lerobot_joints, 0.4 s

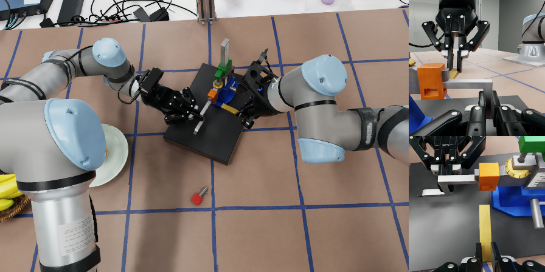R joints 94 -73 118 -152 -66 -51, 558 -93 104, 25 42 -87, 86 -52 0, 14. L joints -88 -149 -65 -146 31 179, 564 25 85, -49 -87 0, -87 49 -1, 10. Camera 171 -20 808, 41 4 -91, -2 -100 -5
{"right_j1.pos": 93.7, "right_j2.pos": -73.4, "right_j3.pos": 117.7, "right_j4.pos": -152.2, "right_j5.pos": -66.5, "right_j6.pos": -51.4, "right_grip.pos": 15, "left_j1.pos": -88.4, "left_j2.pos": -148.8, "left_j3.pos": -64.8, "left_j4.pos": -145.7, "left_j5.pos": 31.3, "left_j6.pos": 178.8, "left_grip.pos": 11}

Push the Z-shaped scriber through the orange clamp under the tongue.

{"right_j1.pos": 93.4, "right_j2.pos": -73.1, "right_j3.pos": 116.9, "right_j4.pos": -151.4, "right_j5.pos": -66.1, "right_j6.pos": -52.4, "right_grip.pos": 0, "left_j1.pos": -88.4, "left_j2.pos": -148.8, "left_j3.pos": -64.8, "left_j4.pos": -145.7, "left_j5.pos": 31.3, "left_j6.pos": 178.8, "left_grip.pos": 0}
